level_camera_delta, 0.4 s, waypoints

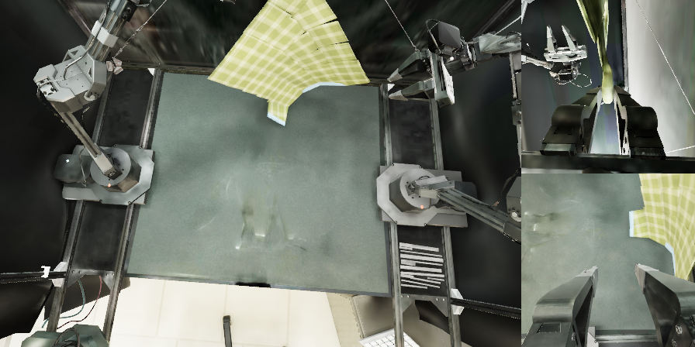R 304 576 373, -73 68 5, 7 0 100, 35. L 34 429 528, 97 23 0, 2 -7 100, 11. Camera 968, 1 96 28, 100 -1 0

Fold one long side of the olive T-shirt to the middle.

R500500500500500500501 L501482493501500498489
